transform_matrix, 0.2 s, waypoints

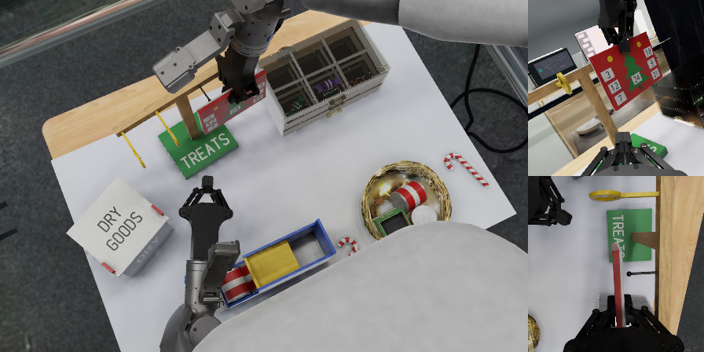R 467 -77 227, -3 26 -97, 99 14 1, 10. L 379 15 139, 88 -47 13, -40 -85 -35, 0. Camera 123 31 1012, 24 -12 -96, -44 -90 0
right matrix: -0.140 0.990 -0.030 0.467 0.955 0.143 0.260 -0.077 0.261 0.007 -0.965 0.227; gripper: 0.010
left matrix: -0.273 -0.399 0.875 0.379 -0.251 -0.849 -0.466 0.015 0.929 -0.347 0.132 0.139; gripper: 0.000

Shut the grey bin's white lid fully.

right matrix: -0.132 0.991 -0.030 0.470 0.958 0.136 0.253 -0.074 0.255 0.004 -0.967 0.226; gripper: 0.000
left matrix: -0.272 -0.399 0.876 0.379 -0.250 -0.849 -0.465 0.015 0.929 -0.345 0.131 0.139
